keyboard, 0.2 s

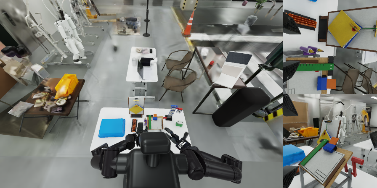R 253 1125 417, -65 26 72, 20 96 -18, 98. L 36 1148 457, 11 68 72, 99 -12 -3, 59. Camera 1420, 1 79 62, 100 -2 0

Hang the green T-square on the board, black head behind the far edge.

R> x1 L> a10 r2 s7
